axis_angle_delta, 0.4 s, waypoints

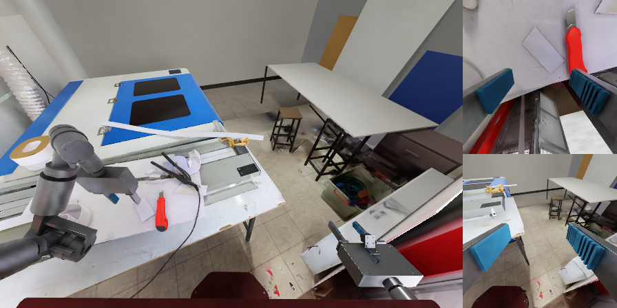R 267 -384 104, 93 1 -38, 0 -100 -1, 74. L 351 383 118, 0 -1 -100, -3 -100 1, 74. Base. Camera 59 0 647, 71 0 -70, 0 -100 1

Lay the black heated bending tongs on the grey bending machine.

right rotation: -0.82 -0.29 0.49 0.1
left position: 0.0 0.0 0.0; rotation: -0.64 0.51 -0.57 0.1
base: 0.8 -0.7 -2.3
